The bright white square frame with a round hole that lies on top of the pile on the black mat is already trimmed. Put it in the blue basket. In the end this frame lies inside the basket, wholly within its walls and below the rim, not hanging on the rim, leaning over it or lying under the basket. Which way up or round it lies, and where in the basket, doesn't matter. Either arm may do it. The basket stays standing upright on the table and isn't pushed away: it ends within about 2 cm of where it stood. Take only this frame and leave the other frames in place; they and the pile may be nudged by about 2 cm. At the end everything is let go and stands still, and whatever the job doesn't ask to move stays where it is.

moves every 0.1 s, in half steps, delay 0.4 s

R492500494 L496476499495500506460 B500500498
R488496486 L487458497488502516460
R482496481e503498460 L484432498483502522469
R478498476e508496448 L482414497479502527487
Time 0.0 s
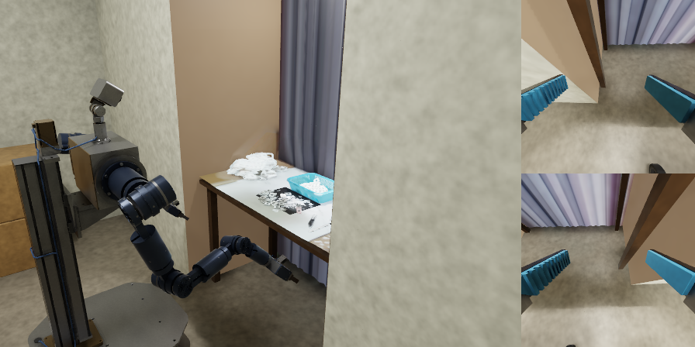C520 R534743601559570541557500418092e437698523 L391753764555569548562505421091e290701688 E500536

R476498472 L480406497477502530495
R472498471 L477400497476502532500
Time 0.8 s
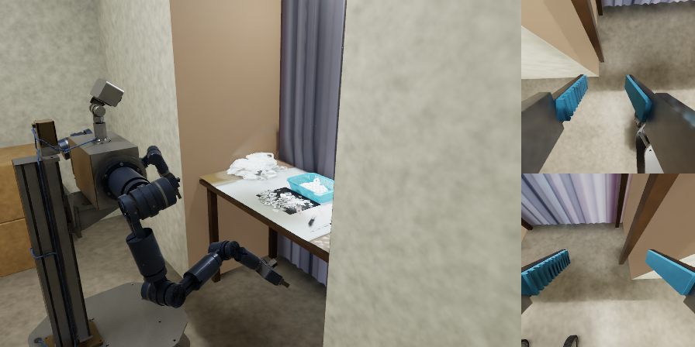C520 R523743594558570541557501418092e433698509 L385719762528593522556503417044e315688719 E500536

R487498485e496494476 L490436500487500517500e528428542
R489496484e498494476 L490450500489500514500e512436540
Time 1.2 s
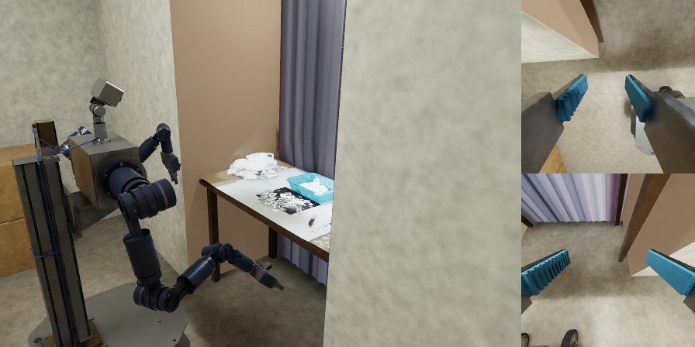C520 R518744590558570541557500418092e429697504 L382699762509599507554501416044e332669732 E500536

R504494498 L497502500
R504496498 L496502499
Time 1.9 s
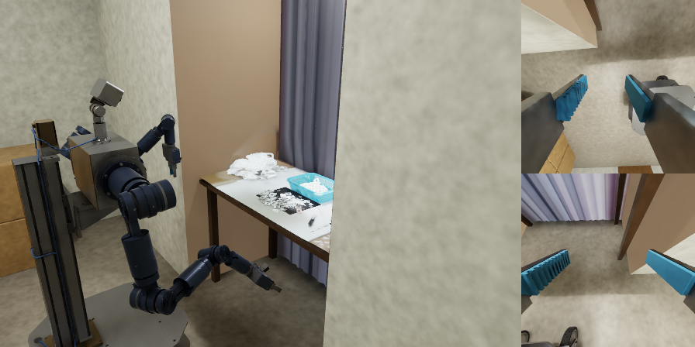C520 R515744587558570541557500418092e428697500 L381690762501600501553500415044e336659738 E500536

hold
B505500495
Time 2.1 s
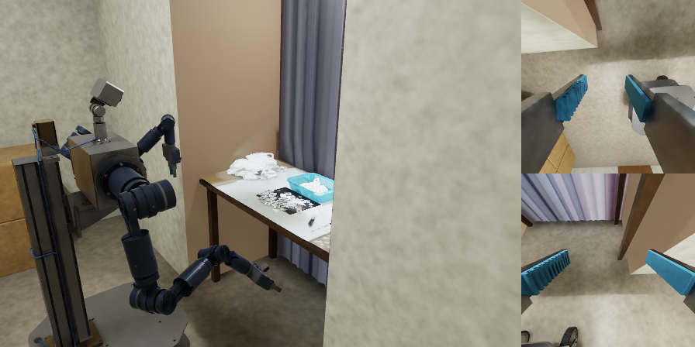C520 R516743587559570541557500418092e428697500 L381690762501600500553500415044e336659738 E500536

B510499489
B515499484
B518498482
B520498480
B520498479
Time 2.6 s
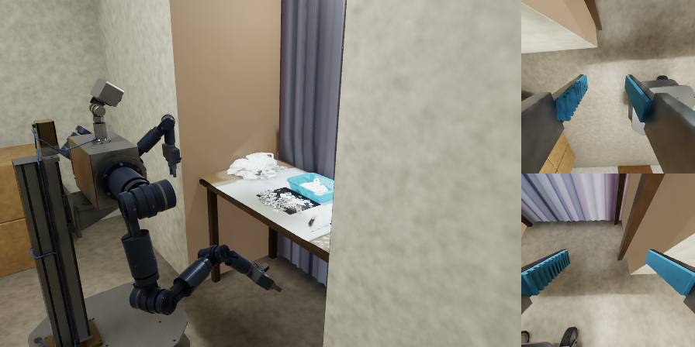C520 R516743587559570541557500418092e428697500 L381690762501600500553500415044e336659738 E500536

B520497479
B520497479
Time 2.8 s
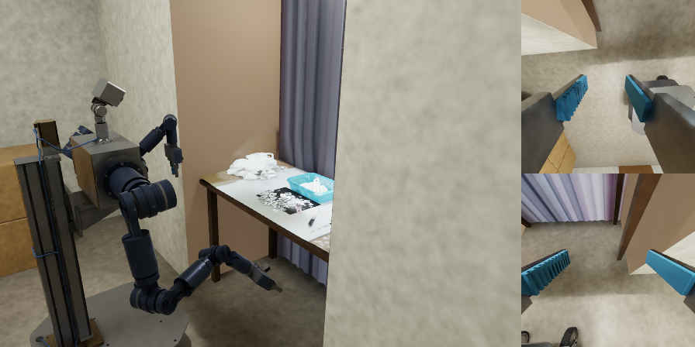C520 R517743586559570540556500417092e428697500 L384690762501600500552500415044e339659739 E500536

B520497479
B520497479
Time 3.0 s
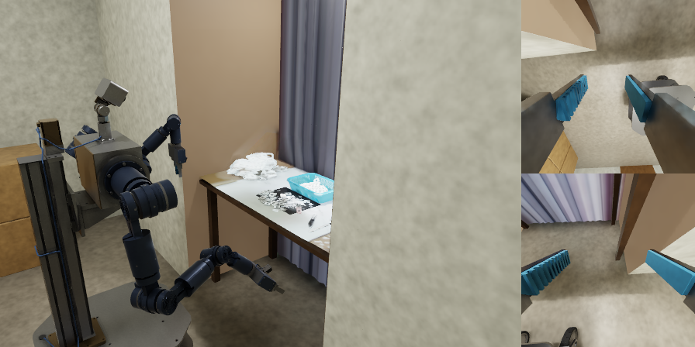C520 R519743584560570539554500416092e429697500 L390690763501600500550500414044e344659740 E500536

B520497479
B520497479
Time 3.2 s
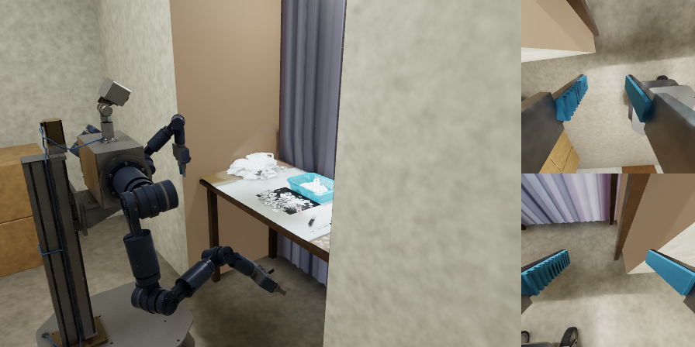C520 R521743582561570538553500415092e429697500 L395690763501600500549500413044e349659742 E500536

B520497479
B520498479
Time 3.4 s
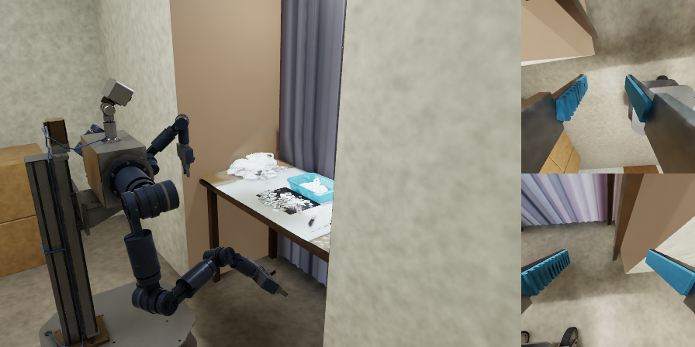C520 R522743580561570537551500414092e429697499 L399690763501600500548500412044e353659742 E500536

B519498479
B519498479
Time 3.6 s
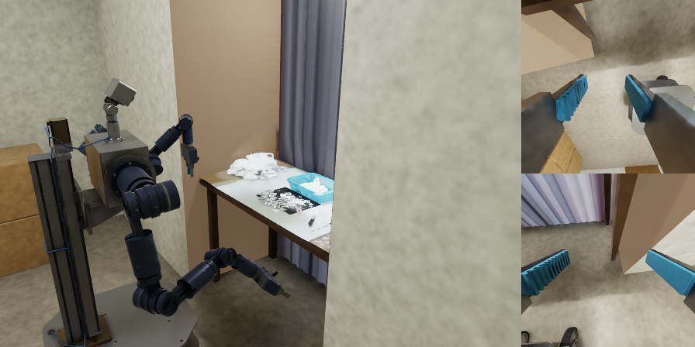C520 R525743577562570535549500413092e430697499 L406690764501600500545500411044e359659744 E500536

B519497479
B520497479
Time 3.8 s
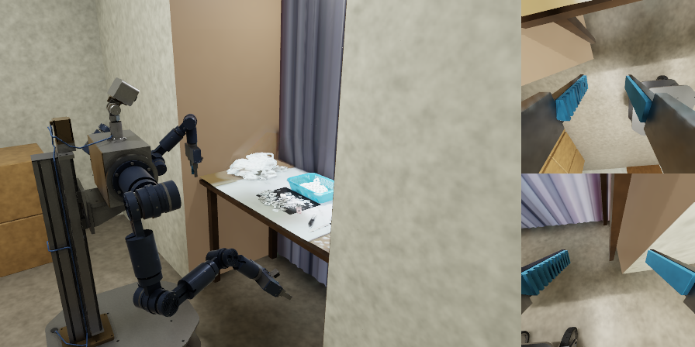C520 R527743575563570534548500412092e430697499 L411690764501600500544500410044e364659745 E500536

B520497479
B520497479
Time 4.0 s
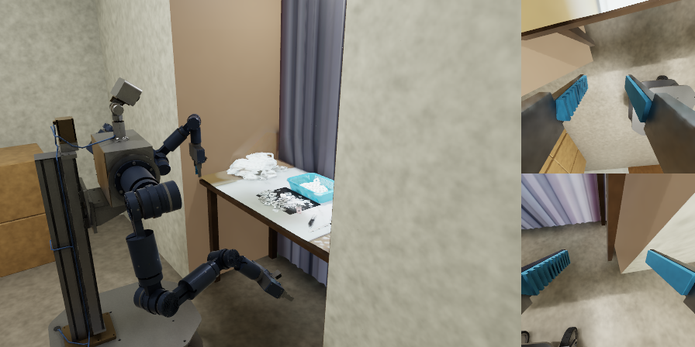C520 R528743573563570533546500411092e430697498 L417690764501600500542500409044e369659746 E500536

B520497478
B520497478
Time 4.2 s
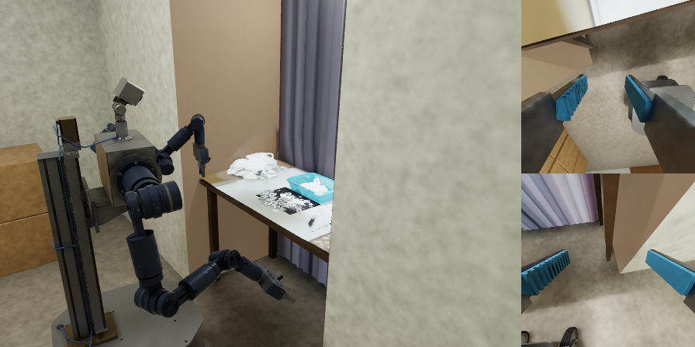C520 R530743571564570532544500410092e430697498 L422690763501600500540500408044e374659746 E500536

B520497478
B520498479
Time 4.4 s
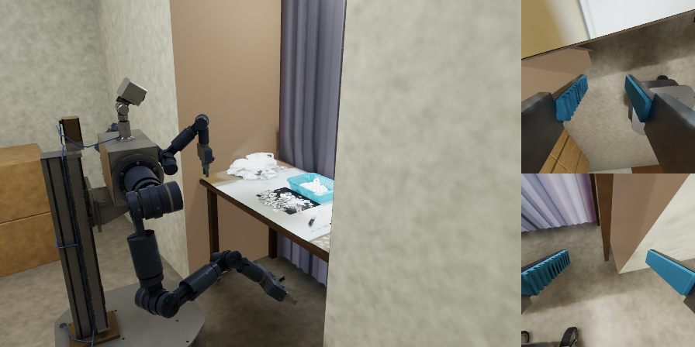C520 R532743568565570530542500409092e431697497 L427690763501600500538500408044e379659747 E500536

B520498479
B520498479
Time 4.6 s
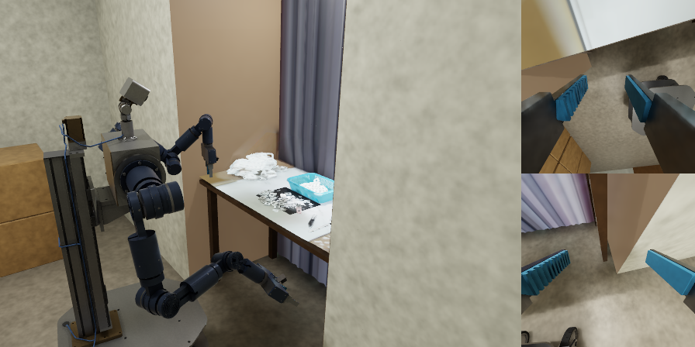C520 R533743566565570529541500409092e431697497 L433690763501600500537500407044e384659747 E500536

B520497479
B520497479
